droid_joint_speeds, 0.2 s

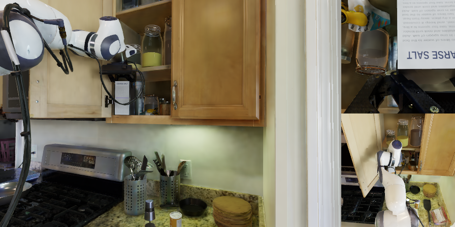R joints 13 25 -4 -58 16 129 -18, 809 192 666, 69 30 -66, -41 91 -1, 64. Camera 18 -440 512, 91 42 1, 42 -91 1

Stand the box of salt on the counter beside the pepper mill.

[-0.01, -0.02, -0.02, 0.16, -0.01, -0.17, 0.03, 0.73]
